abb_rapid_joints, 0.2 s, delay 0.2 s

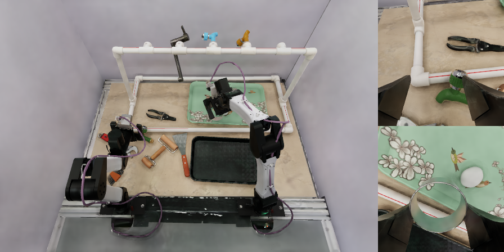R joints 21 119 97 -38 -3 -6, 455 -132 87, 43 22 -87, 45 -89 0, 79. L joints 2 81 16 51 6 4, 366 302 96, 97 -7 -25, -8 -100 -4, 90. Camera -164 -8 998, 51 2 -86, 1 -100 -2
T_ROB_R: MoveAbsJ [20.7,118.9,96.6,-38.4,-3.2,-6.1], vmax, fine, tool0;
T_ROB_R: g_MoveTo 79.4;
T_ROB_L: MoveAbsJ [1.5,81.1,16.4,50.9,5.8,3.8], vmax, fine, tool0;
T_ROB_L: g_MoveTo 90.2;

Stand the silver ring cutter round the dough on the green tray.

T_ROB_R: MoveAbsJ [14.0,126.8,110.8,-44.9,-5.5,-9.1], vmax, fine, tool0;
T_ROB_R: g_MoveTo 66.1;
